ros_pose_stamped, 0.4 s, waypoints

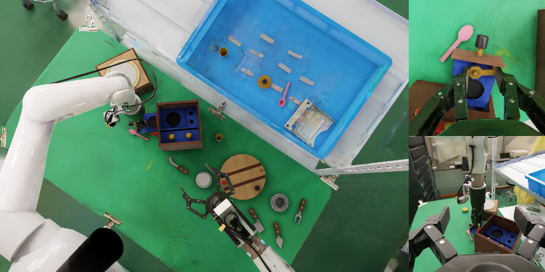R 371 -66 377, 21 97 -11, 98 -22 -1, 93. L 433 232 52, 0 0 -100, 60 80 0, 42. Camera 329 -141 1539, 13 10 -99, 60 -80 0
right_pose: {position: {x: 0.3707, y: -0.0659, z: 0.3773}, orientation: {x: -0.583, y: -0.462, z: -0.518, w: 0.422}}
right_gripper: {position: 0.0934}
left_pose: {position: {x: 0.4329, y: 0.2324, z: 0.0521}, orientation: {x: -0.317, y: -0.949, z: 0.002, w: 0.000}}
left_gripper: {position: 0.0421}

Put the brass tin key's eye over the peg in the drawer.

left_pose: {position: {x: 0.4340, y: 0.2327, z: 0.0472}, orientation: {x: -0.317, y: -0.949, z: 0.002, w: 0.000}}
left_gripper: {position: 0.0287}
